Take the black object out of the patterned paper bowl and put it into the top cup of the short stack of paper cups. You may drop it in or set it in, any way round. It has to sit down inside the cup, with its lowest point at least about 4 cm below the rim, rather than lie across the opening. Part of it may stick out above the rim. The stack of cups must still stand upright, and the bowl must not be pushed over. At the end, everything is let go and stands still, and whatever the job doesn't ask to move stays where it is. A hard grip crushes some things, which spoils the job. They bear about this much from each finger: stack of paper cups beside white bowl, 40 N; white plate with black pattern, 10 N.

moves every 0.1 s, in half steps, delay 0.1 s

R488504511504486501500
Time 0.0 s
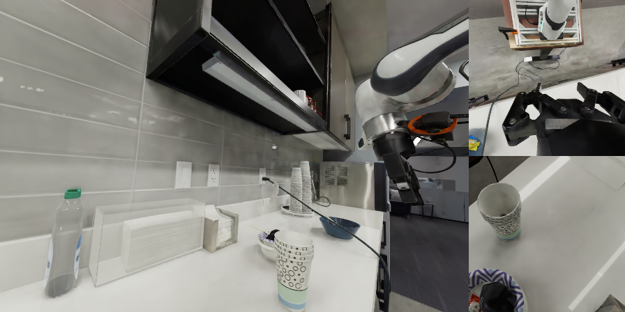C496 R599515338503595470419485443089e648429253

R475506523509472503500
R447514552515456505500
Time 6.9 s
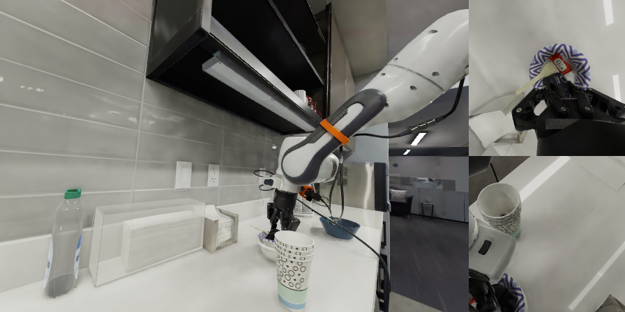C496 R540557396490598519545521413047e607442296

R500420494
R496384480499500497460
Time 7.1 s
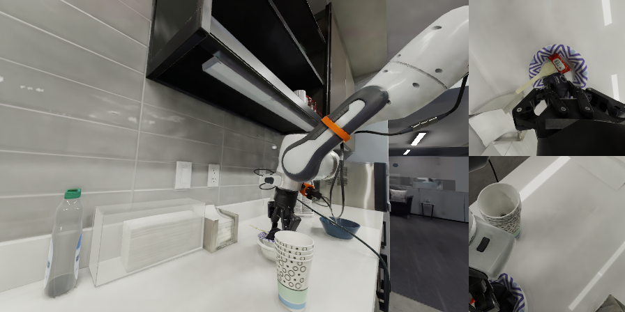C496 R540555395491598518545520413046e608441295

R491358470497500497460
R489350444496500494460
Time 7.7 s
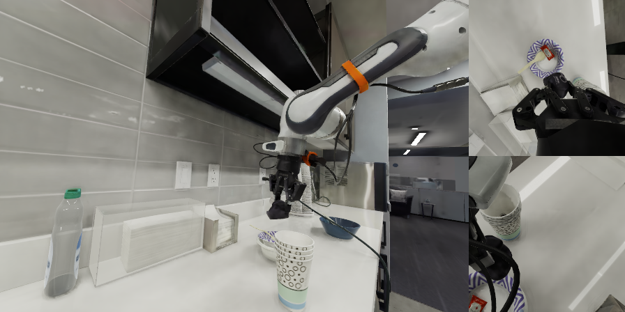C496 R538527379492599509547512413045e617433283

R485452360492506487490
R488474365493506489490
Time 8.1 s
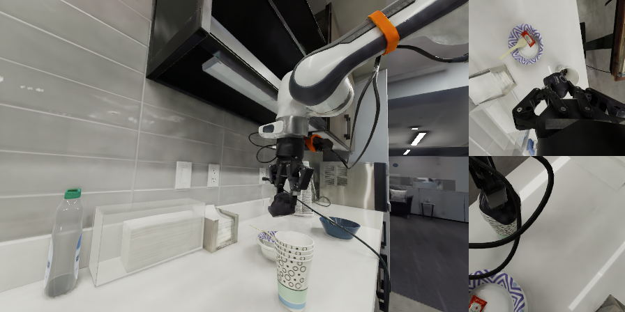C496 R534520357496600501548503413045e622430275

R501496429498508493490
R503494465501508496490
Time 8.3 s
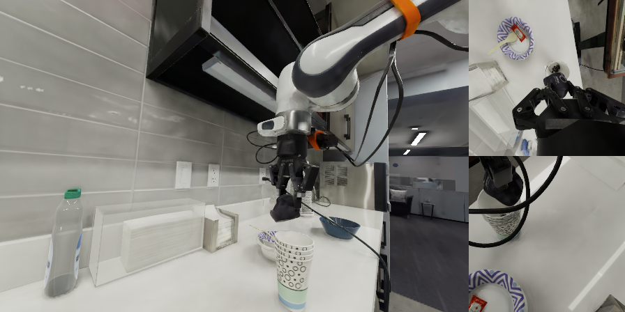C496 R534520348499600499549500413045e624430272

R504494489503508499490
R501494503504508499490
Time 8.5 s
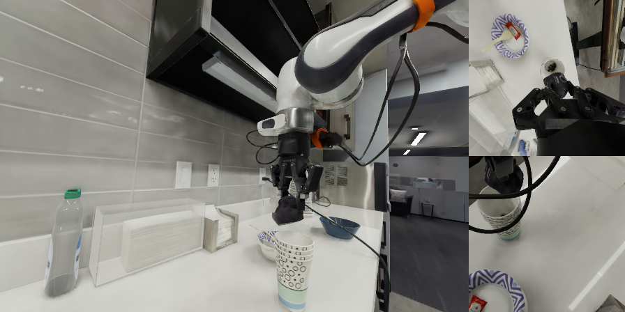C496 R534520345500600498549499413045e625429271

R500494506504508499490
R499492508504508499490
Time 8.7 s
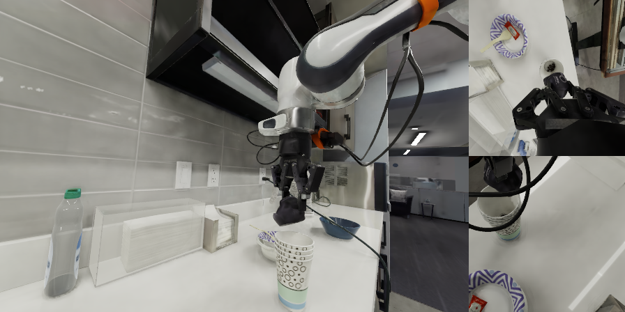C496 R534520344500600498549498413045e625429271

R497492509504508499490
R497492509504506499490
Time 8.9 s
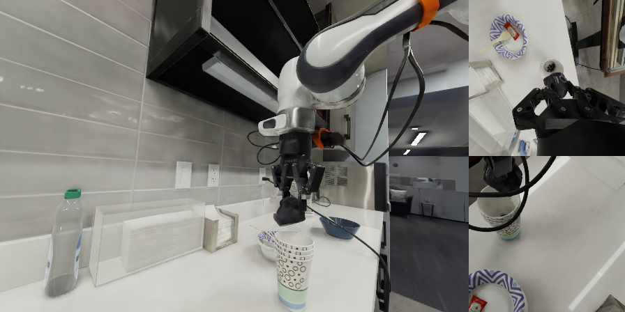C496 R534520344500600498547498412044e625429271

R497494509
R499496510
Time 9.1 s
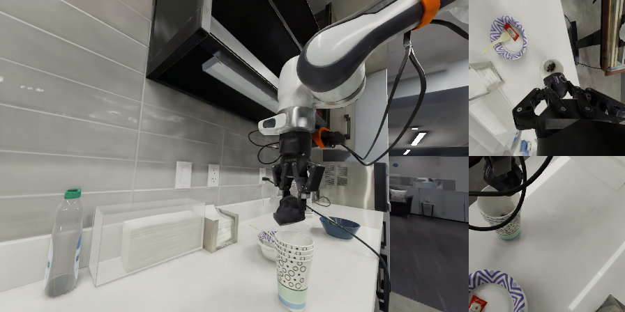C496 R534520344500600499546499411044e626429270

R499498510
R497498508
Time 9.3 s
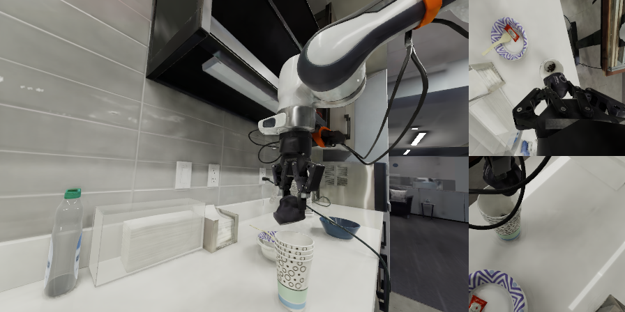C496 R534519344500600499545499411044e626429270

R496498507
R496500505
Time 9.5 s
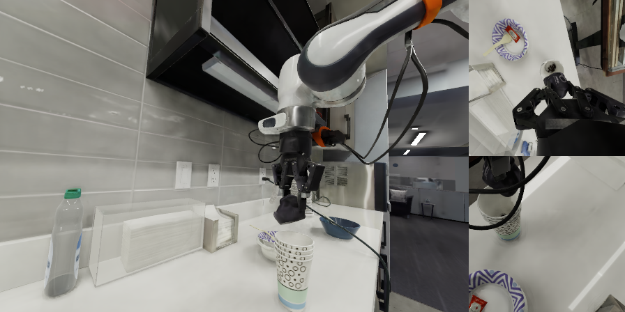C496 R535519345500600500545500411044e626429270

R497502503
R497502503
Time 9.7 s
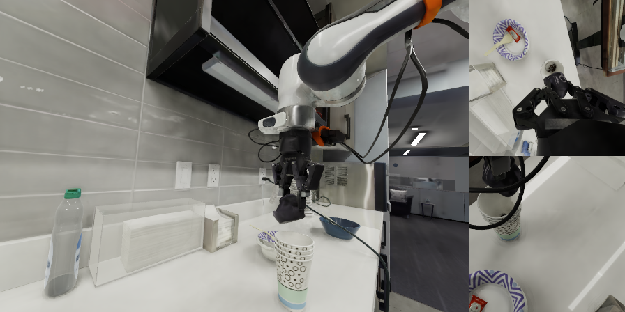C496 R534519345500600500545500411044e626429270

R497504501
R497504501
R497504501
R497504501
R497502501
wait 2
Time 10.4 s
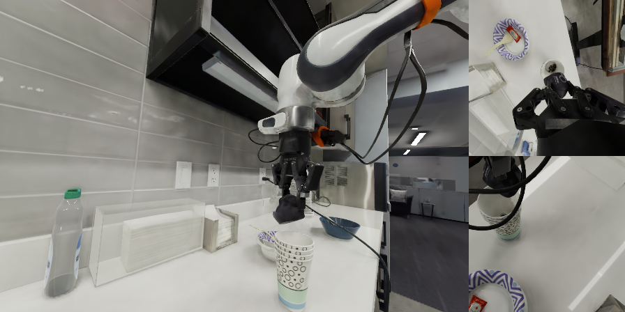C496 R534519345500600500545500411044e626429271

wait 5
R510506501
R522512505
R529522508
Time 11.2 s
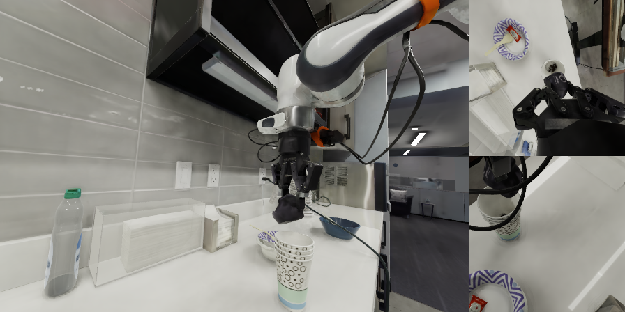C496 R534519346500600500545500411044e625429271

R537532508
R534544505
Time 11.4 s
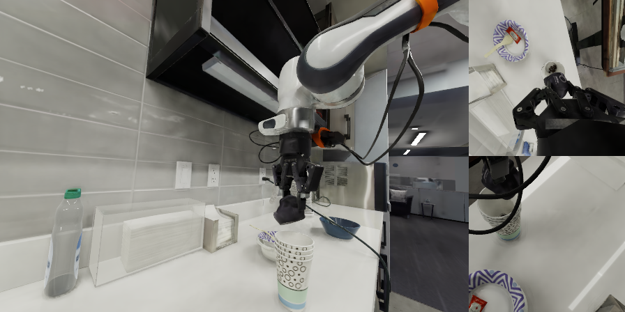C496 R535520346500600500545500411044e625429271

R531548502
R523552499
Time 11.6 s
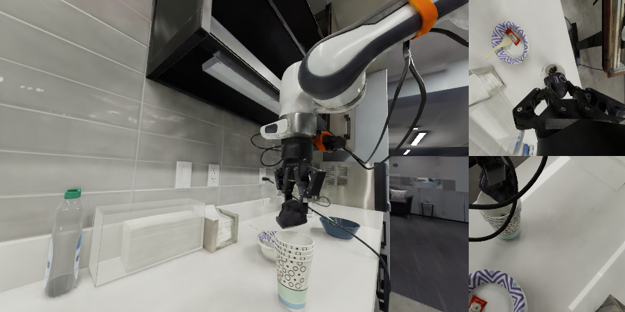C496 R537523347501600500544500410044e626429271

R520552498
R515552499
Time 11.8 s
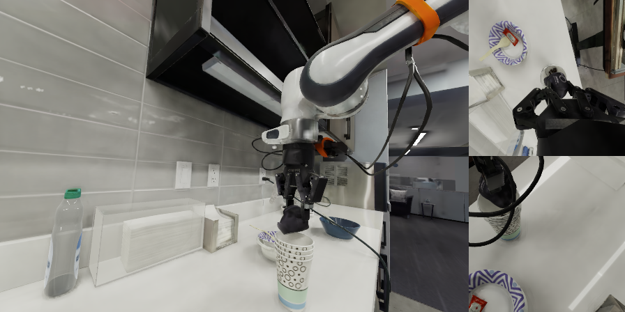C496 R538525347501600500544500410044e626429271

R515550501
R515546501
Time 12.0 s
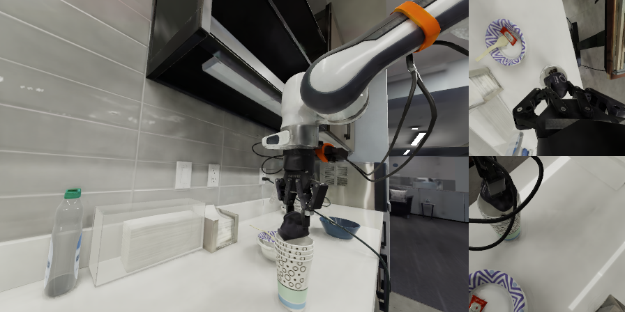C496 R538530347501600500545500410044e625429272

R515542501
R515528501
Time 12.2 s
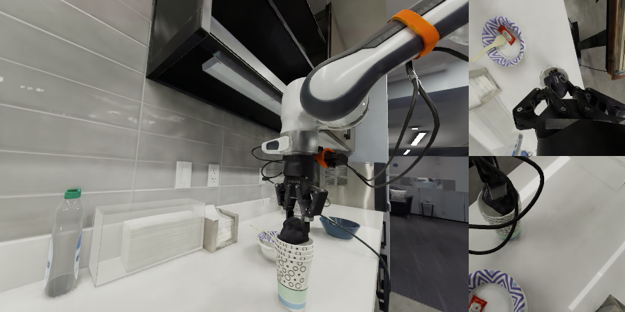C496 R538533347501600500545500410044e624430272

R515518501
R515508501
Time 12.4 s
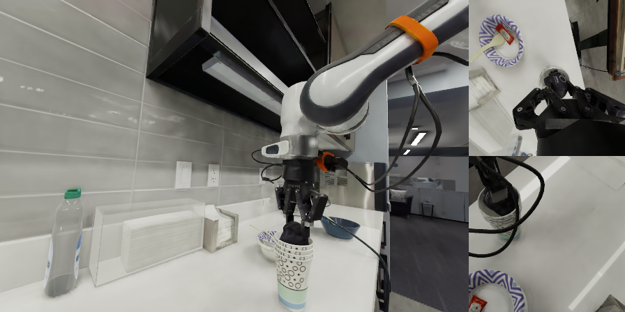C496 R538535347501600500545500411044e624430273

R515504501
R515504501
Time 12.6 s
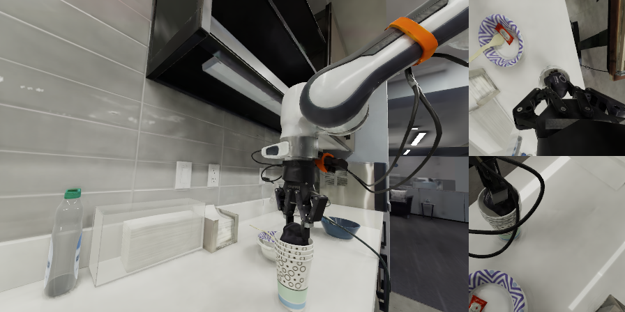C496 R538535347501600500545500411044e623430273

R515504501
R513504500
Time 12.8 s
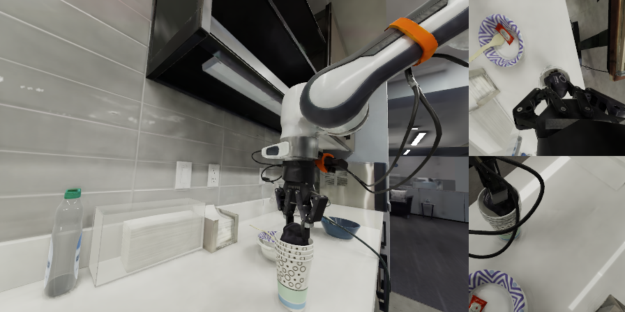C496 R538536347501600500545500411044e623430273

R509500497
R506496494
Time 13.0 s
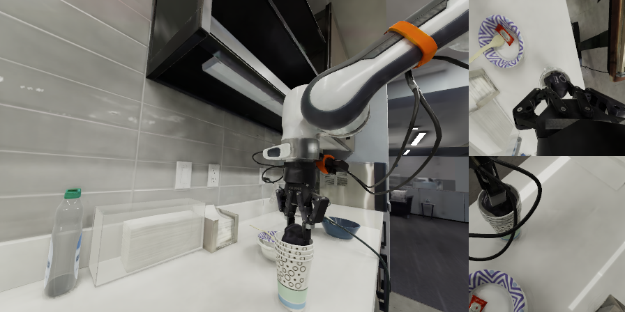C496 R539536348501600500545500411044e624430273

R503494492
R500494494
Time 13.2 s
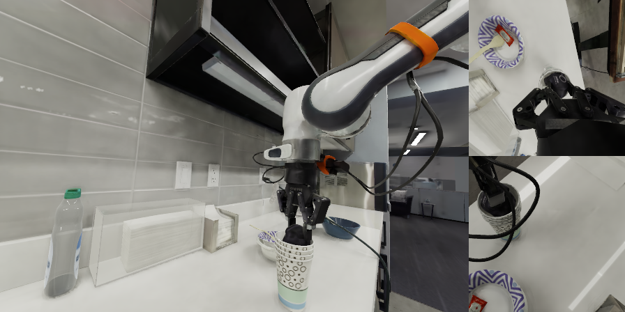C496 R540537348500600500546500411043e624430273

R499496496
hold
